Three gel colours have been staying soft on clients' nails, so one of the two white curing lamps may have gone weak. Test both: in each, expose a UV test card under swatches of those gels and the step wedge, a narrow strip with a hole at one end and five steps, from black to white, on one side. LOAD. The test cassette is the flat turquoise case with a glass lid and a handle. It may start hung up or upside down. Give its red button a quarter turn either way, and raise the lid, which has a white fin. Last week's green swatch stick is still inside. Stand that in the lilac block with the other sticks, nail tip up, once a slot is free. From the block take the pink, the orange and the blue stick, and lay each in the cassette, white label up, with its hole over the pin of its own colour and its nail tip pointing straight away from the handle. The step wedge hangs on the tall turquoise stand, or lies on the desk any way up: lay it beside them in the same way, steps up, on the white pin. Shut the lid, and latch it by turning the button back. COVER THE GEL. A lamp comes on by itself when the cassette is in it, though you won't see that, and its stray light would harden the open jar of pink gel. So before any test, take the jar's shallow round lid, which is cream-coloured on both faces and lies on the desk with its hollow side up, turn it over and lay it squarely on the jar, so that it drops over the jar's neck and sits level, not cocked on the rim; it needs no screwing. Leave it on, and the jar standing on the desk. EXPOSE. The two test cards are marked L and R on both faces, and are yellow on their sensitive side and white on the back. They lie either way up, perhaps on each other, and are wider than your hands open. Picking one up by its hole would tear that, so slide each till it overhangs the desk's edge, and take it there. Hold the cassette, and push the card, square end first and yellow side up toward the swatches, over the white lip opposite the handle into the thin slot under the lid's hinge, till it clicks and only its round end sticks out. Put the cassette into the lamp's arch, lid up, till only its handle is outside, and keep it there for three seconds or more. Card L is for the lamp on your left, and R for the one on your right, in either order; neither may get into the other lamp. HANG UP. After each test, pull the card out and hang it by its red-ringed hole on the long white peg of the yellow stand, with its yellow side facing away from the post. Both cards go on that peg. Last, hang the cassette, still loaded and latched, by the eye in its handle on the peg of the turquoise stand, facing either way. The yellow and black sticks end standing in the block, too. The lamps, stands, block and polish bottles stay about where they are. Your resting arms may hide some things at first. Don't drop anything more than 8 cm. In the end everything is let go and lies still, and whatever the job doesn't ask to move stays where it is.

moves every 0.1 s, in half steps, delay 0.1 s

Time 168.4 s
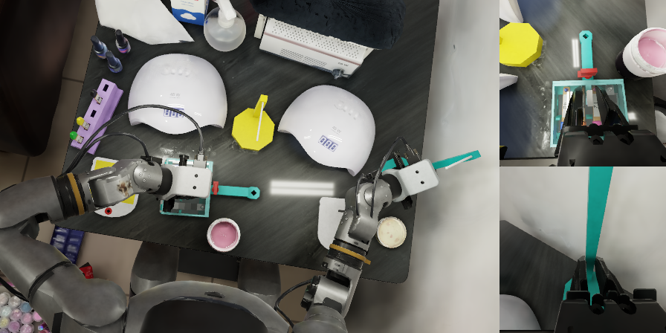C579 R613697279586535538541500409014e555677219 L502708268564577496492501400019e436653253

R501498498500500500513
R502500492
R502500492
R502500494
R504502493
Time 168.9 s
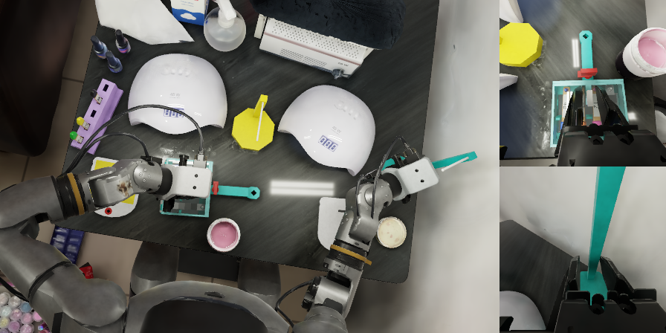C579 R612697281584535541543501410029e555677218 L502708268564577496492501400019e436653253

R498500493
R492498492
R488496492
R487498496
R487498496
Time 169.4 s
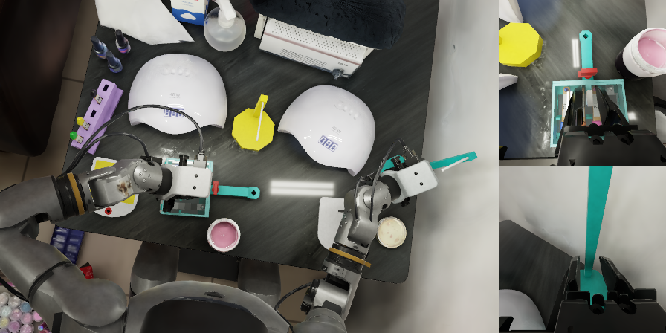C579 R612696279585534540542500409029e555678217 L502708268564577496492501400019e436653253

R488498497
R487498496
R488498497
R488498497
R490500497
